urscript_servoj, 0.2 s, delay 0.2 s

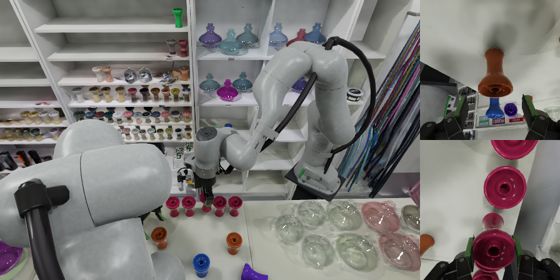R joints 52 18 17 -122 -7 139 18, 213 60 322, 0 2 -100, 83 -56 -1, 54. L joints 14 -3 -38 -149 -23 117 -20, 258 289 321, -51 -11 -85, 23 -97 -1, 80. Camera -206 473 1136, 53 -55 -65, -72 -69 0
servoj([0.9084, 0.3095, 0.2887, -2.1325, -0.1261, 2.4329, 0.3166]) # right
rq_move(97) # right
servoj([0.2488, -0.0557, -0.6648, -2.5971, -0.3988, 2.0485, -0.3464]) # left
rq_move(23) # left

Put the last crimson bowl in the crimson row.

servoj([0.9102, 0.3702, 0.2783, -2.0805, -0.1398, 2.4161, 0.3056]) # right
rq_move(213) # right
